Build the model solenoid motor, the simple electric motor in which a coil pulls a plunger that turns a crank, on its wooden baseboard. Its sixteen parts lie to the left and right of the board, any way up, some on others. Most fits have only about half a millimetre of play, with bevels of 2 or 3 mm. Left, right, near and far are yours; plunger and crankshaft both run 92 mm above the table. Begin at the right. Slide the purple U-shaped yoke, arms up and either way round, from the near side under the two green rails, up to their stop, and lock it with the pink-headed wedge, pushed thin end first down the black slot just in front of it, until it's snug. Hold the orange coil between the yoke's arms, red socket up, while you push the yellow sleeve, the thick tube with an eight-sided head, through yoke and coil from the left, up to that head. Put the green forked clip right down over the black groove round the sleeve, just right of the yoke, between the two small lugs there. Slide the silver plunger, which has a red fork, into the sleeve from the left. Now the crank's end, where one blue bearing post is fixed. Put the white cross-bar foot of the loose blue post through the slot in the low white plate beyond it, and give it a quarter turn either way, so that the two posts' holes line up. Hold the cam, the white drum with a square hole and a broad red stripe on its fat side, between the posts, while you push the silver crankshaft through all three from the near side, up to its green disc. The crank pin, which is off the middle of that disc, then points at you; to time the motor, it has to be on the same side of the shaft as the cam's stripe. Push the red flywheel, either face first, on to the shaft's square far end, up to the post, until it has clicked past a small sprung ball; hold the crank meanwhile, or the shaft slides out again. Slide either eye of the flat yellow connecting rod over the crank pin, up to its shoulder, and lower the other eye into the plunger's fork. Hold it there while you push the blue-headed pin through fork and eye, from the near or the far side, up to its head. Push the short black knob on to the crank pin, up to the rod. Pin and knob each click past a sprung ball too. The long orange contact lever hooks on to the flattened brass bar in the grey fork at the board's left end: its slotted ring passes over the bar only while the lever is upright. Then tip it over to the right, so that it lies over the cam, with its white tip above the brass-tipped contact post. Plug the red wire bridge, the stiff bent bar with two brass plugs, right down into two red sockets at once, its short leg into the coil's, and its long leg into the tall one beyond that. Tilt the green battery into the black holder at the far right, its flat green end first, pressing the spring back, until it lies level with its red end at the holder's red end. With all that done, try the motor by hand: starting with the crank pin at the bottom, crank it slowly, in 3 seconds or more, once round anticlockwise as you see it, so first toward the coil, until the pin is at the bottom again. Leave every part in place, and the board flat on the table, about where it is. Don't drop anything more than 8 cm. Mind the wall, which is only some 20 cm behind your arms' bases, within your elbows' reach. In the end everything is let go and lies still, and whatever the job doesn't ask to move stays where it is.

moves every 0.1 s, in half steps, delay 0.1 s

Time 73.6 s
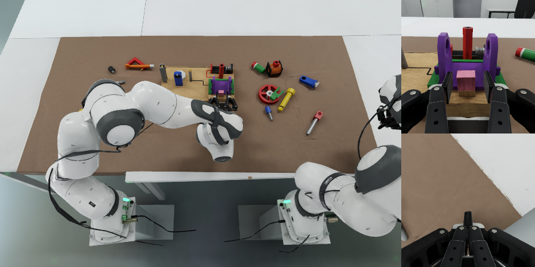C565 R677729363500600500572500431000e603625276 L520745417503516599600498498043e437647336

hold
hold
hold
hold
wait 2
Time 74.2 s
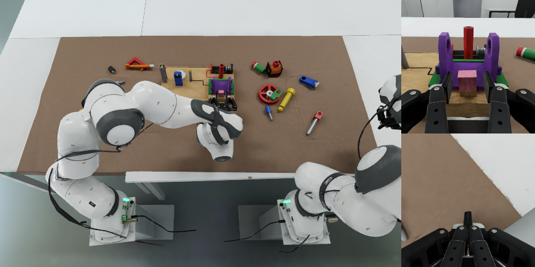C565 R677729363500600500572500431000e603625276 L519745417502516599600499498043e436647336

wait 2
L501488502
L502474503
L503460505
L501448506
L503452505499500498460
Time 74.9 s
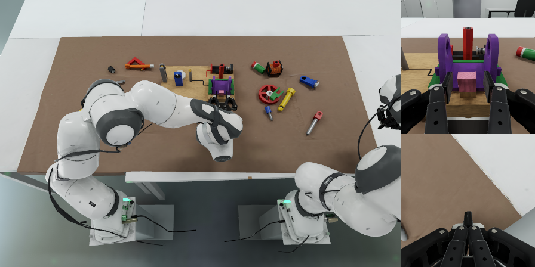C565 R677729363500600500572500431000e603625276 L520744417503516599600499497043e436647336

L499462503499498498460
L497476499499498498460
L495484496497498499474
L495488496497498499489
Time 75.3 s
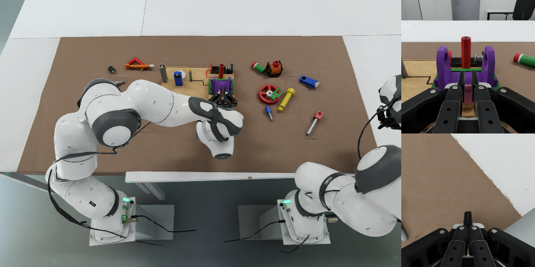C565 R677729363500600500572500431000e603625276 L520740418504515599600499496007e435645334

L495488496
L494488497
L494490497
L495494498
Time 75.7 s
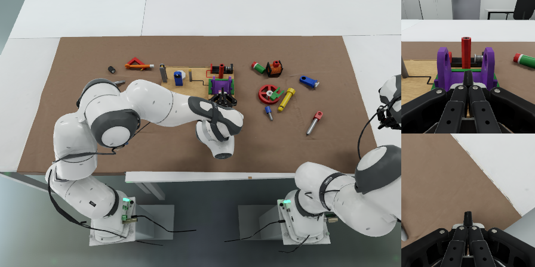C565 R677729363500600500572500431000e603625276 L520739418503516599600499497001e434645334

L495498498
L496502497
L496504497
L497504499
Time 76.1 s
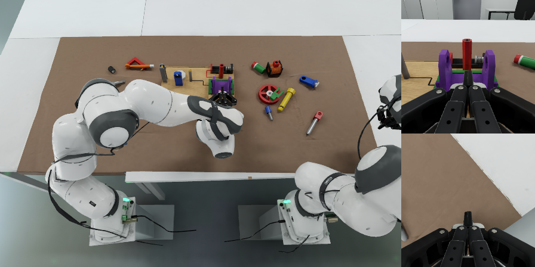C565 R677729363500600500572500431000e603625276 L520738418503517599600499497001e434644333

L499502498
hold
hold
hold
hold
L501502502
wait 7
L501536502
L501540502
L501542502
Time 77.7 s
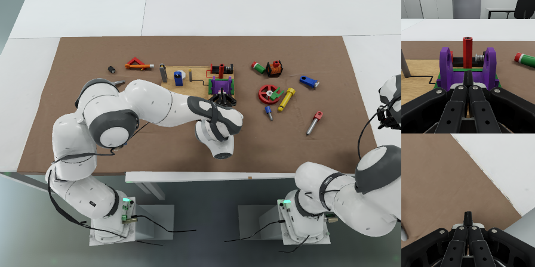C565 R677729363500600500572500431000e603625276 L519739418503517598600499497001e434644334

L505538504
L507532505
L509534504
L509536504
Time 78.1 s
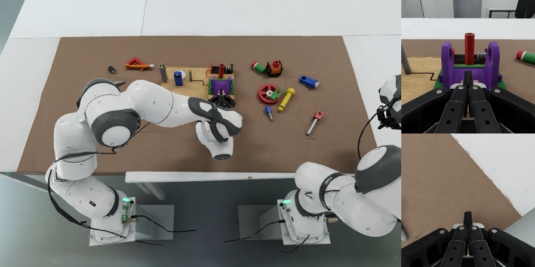C565 R677729363500600500572500431000e603625276 L519741418502517599600499498001e434645334

L509538504
L509540504
L509542504
L509546504
L509546504
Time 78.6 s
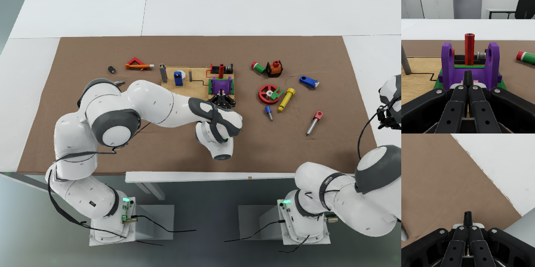C565 R677729363500600500572500431000e603625276 L519741417502516599600499498001e435645334

L509548504
L509550504
L509552504
L509552504
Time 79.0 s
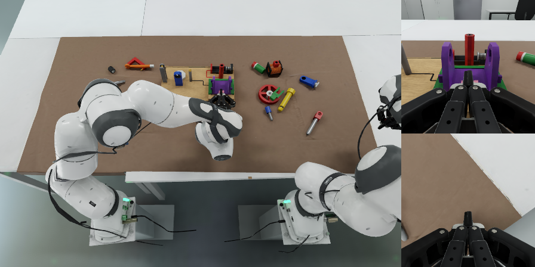C565 R677729363500600500572500431000e603625276 L519741417502515599600499498001e435645335

L509554504
L509554504
L509556504
L509556504
L509556504
L509558504
L509558504
L509560504
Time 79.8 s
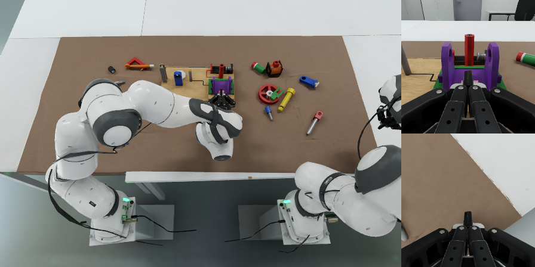C565 R677729363500600500572500431000e603625276 L519741417502515599600499498001e435645335

L500500500500500500500
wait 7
R480502522495498503500 L500488491
R460506543490494508500 L499476482
R441508563487494510500 L500462470
R451508555489498509500 L501464472
R446508560488500511540 L491462459495498498500
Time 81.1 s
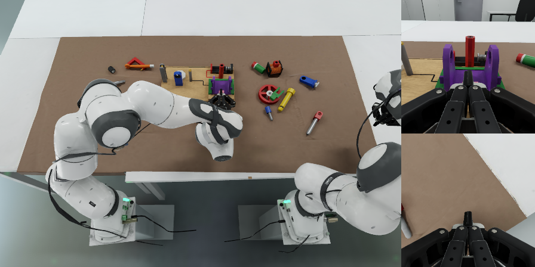C565 R672729368499600497575499434000e605625279 L519739416502515599600498499001e435644333

R443508562488500511540 L483464450490496499500
R434506571489500513540 L476464440486494496500
R449502556491502509540 L482468451490498499500
R445504558491502509529 L470472462485496497500
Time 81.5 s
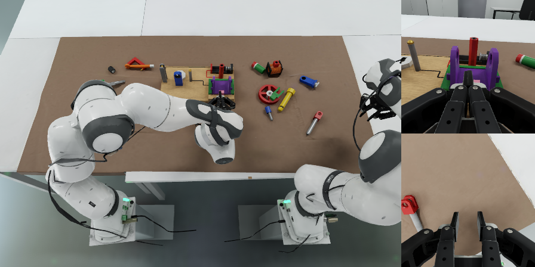C565 R665731377495600492577498436036e607623287 L517735410499519598600495502001e432640329

R442504560491502509515 L455480472479492496500
R432504567491502512500 L444482478476488493500
R445502553491502509500 L455482486481492495500
R444504556491502509500 L451480486481492495500
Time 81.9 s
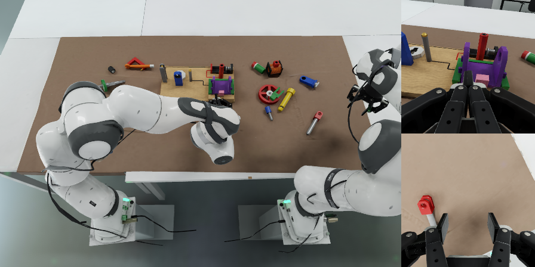C565 R657731385493599488578498438058e609623294 L512733406495529596599491508001e427635323

R442506560491504509500 L443484484478492494500
R433506569491502512500 L432486481474490494500
R446504555491504509500 L447482486482494496500
R444506556491502509500 L439480486482494496500
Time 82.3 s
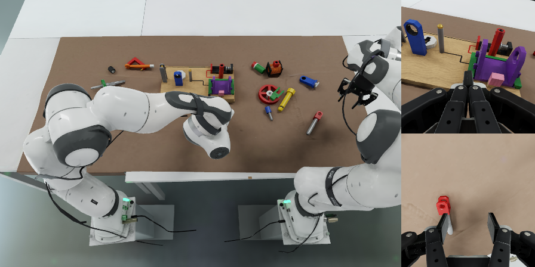C565 R649732394490598484579498439058e610623302 L504733405491541591598487515001e421631317

R440506561491502509500 L431482483481492495500
R431506568492502511500 L420486483476490493500
R445504553493504508500 L435484490482494496500
R442506555491504509500 L428482494482494496500
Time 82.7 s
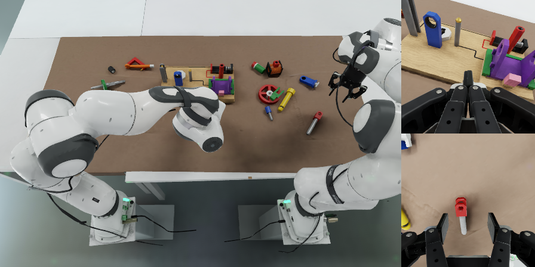C565 R642733402488597481580498440058e611624310 L495732403489552585596484523001e415627310

R439508559490502510500 L422484491481492495500
R430508567490502510500 L410488491476490493500
R443506554491502509500 L430486493484494495500
R442510555491502509500 L424484494484494495500
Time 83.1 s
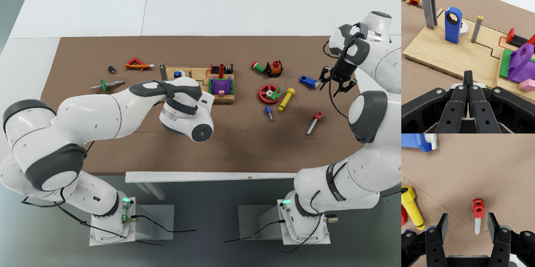C565 R634735410486596477581498442058e611626318 L485731403487562577593482531001e410625302

R438512557490502510500 L418488493481492495500
R430514564491502512500 L406492491476490493500
R442510553491504509500 L426490495482494496500
R443512550491504509500 L422488495482494496500
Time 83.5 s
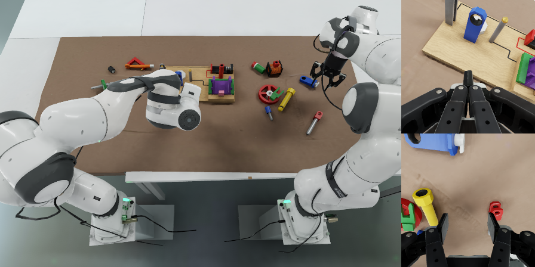C565 R626737418484595473582498443058e611629327 L474731402486571569590481539001e405624294

R442514548490502510500 L418492493481494495500
R437516551489502513500 L407494493476492493500
R437518551489502513500 L399494495473492492500
R439522547488502511500 L398494493472490491500
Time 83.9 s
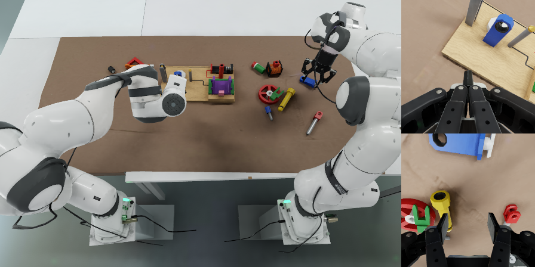C565 R619740424482593469583498445058e611633335 L461730403485580559586481547001e400624289

R445524542490502510500 L405494489473492492500
R452524529491502509500 L408496487472492491500
R458526519491504509500 L409498484470490491500
R465522511493504508500 L413498484471492493500e469504478
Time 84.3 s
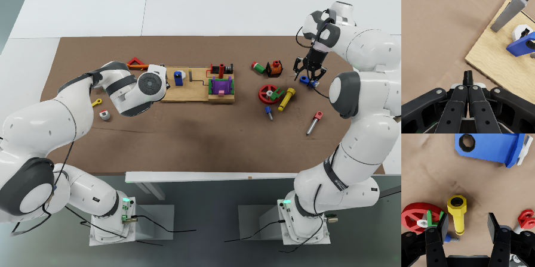C565 R612745429480591465585498447058e610638343 L446729404488588545581482556001e394624286

R471520502495504507500 L413498484468490492500e473504485
R475518496497506506500 L414496486467490491500
R476514495499506507500 L425494489471492493500
R480506497501506506500 L431490495471492493500
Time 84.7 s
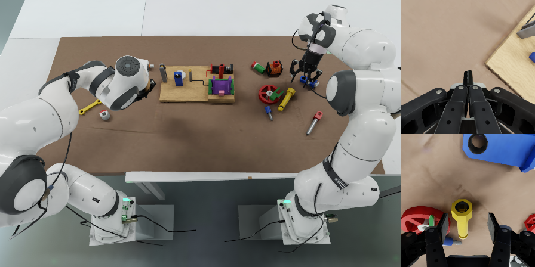C565 R610749429479590462585498447058e610640346 L433730403492595530575486565001e390624285

R483502498501506506500 L443490497471492493500
R484500500502506503500 L452490497474494494500
R484500500502506503500 L463490500476496495500
R486500499502506503500 L473492501479498496500
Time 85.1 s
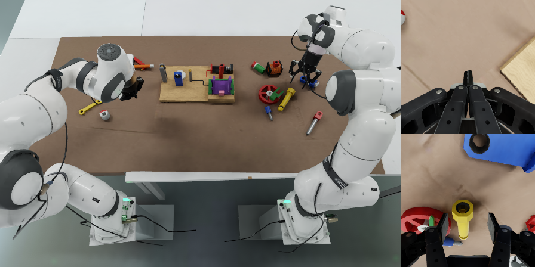C565 R609750429479590462585498447058e610641347 L422730402496598518569490571001e387624285

R486500499502506503500 L480496502479498496500
R487498498500506504500 L484498504480498497500
R492498498 L486500508481500499500
R496496497 L487502510481500499500
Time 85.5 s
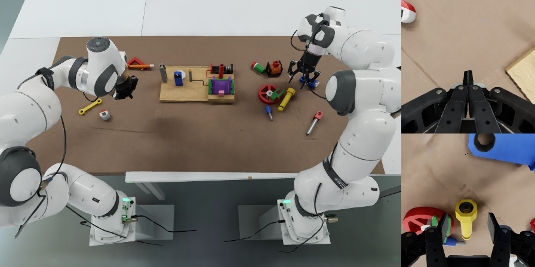C565 R608750430477590462584499446058e610641347 L418729401500599510566493575001e386624286

R501496497 L486502512481500499500
R501496497 L489502513481500499500
R503496496 L493502513485502502500
R501496497 L498504513490504503500
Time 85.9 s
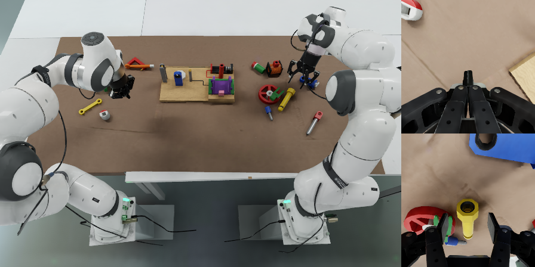C565 R607750429476589462583499445058e610641347 L416728401502600504563495577001e386624287

R501496497 L502504512493506504500
R501496497 L503504510493506504500
R499496498 L503502510493506504500
L503502510493506504500
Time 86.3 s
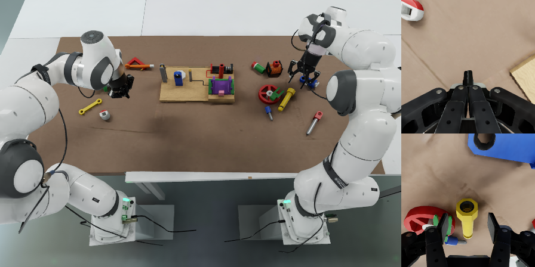C565 R608750429475589463583500445058e611640347 L415728401502600503563496578001e387624289

L504502511495504503500
L505504509
L503502505
hold
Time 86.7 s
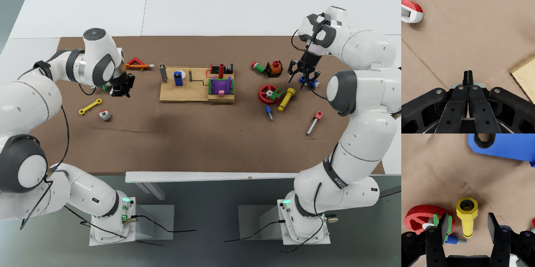C565 R607750429475589463583500445058e610640346 L416729402501600501565499576001e388624291

hold
L500496496
L500496496
L500498496
L500498496
L500498496
L500498496
L498498497
L498498497
L498498497
L498498497
L498498497
L498498497
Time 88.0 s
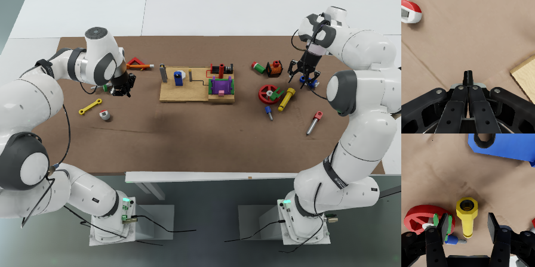C565 R607750429475589463583500445058e610640346 L416729403501600500565500576001e388624292

L497500495
L497502495
L497502495
L499502498
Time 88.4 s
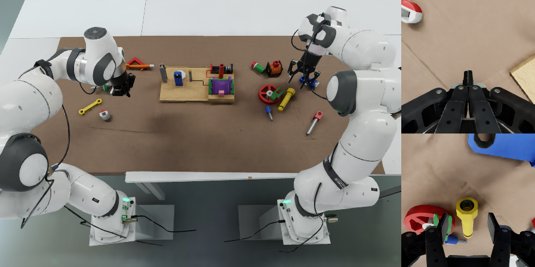C565 R607750429475589463583500445058e610640346 L416729402501600500565499576001e388624292

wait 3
R497516495
R494528490
R492538486502502499500
R491534489
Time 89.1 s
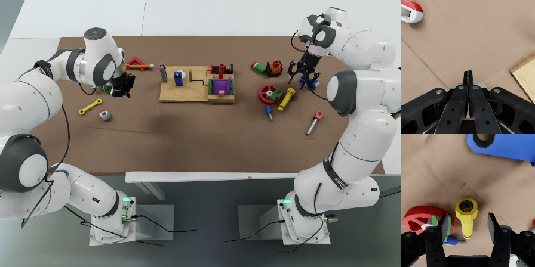C565 R607751428475589463583500444058e610640346 L416729402501600500565499576001e388624291

R490530490
R488524491
R489520492
R487520493
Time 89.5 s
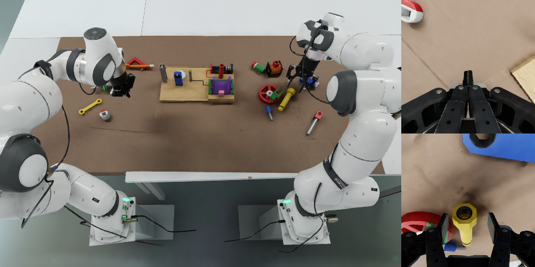C565 R607755427475590463583499444058e610640346 L416729402501600500565499576001e388624291

R487520493
R487520493
R490518494
R491512496
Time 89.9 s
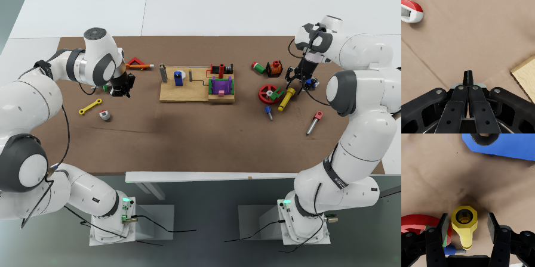C565 R606758426475590463583499444058e610640346 L416729402501600500565499576001e388624291

R492508498
R493506499
R492504502
R492504502
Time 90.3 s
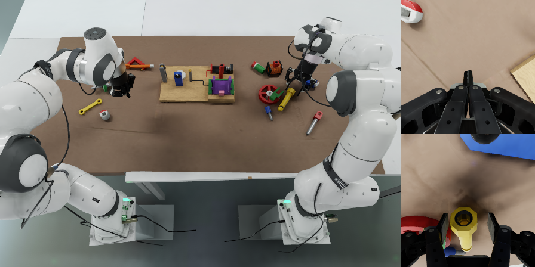C565 R606759425475590463583499444058e610640346 L416729402501600501565499576001e388624291

R494502501
R496502500
hold
hold
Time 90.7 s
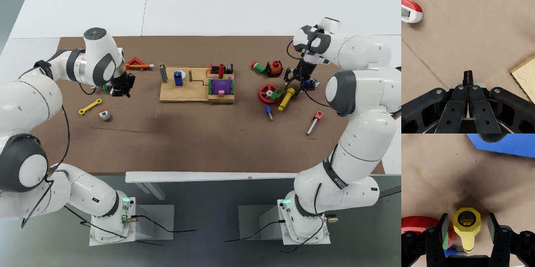C565 R605759426475590463583500444058e610640346 L416729402501600501565499576001e388624291

hold
R502498499500500500460
R502498499500500500460
R502498499500500500460
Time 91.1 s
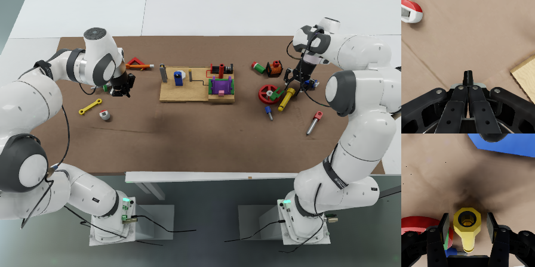C565 R605759426475590463583500444047e610640346 L416729402501600501565499576001e388624291

R502498499500500500462
R502498499500500500463
R502498499500500500463
R502498499500500500463
